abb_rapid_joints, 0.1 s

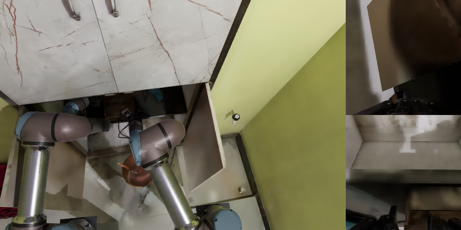R joints 113 -17 94 -218 -104 12, 668 56 791, 80 8 -60, -10 100 0, 44. L joints 83 -16 83 -210 -103 -80, 828 279 801, 75 -31 -59, -54 23 -81, 0. Camera 52 -32 2183, 38 -10 -92, -9 -99 7
T_ROB_R: MoveAbsJ [113.4,-17.5,94.3,-218.0,-104.0,12.0], vmax, fine, tool0;
T_ROB_R: g_MoveTo 43.7;
T_ROB_L: MoveAbsJ [82.6,-15.6,83.4,-210.4,-102.7,-80.0], vmax, fine, tool0;
T_ROB_L: g_MoveTo 0.0;

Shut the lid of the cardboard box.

T_ROB_R: MoveAbsJ [113.3,-16.9,93.7,-217.9,-104.0,12.0], vmax, fine, tool0;
T_ROB_R: g_MoveTo 43.4;
T_ROB_L: MoveAbsJ [82.6,-15.6,83.4,-210.5,-102.6,-80.0], vmax, fine, tool0;
T_ROB_L: g_MoveTo 0.1;
